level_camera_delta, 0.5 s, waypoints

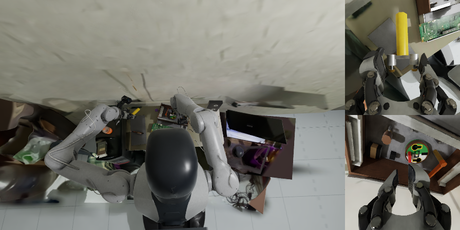R 22 1218 412, 0 100 1, -98 0 -18, 17. L -310 1081 350, 36 91 22, 85 -23 -47, 58. Camera 1280, -1 95 31, 100 2 0

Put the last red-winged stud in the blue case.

R484535506500505500501 L500500500500500500460
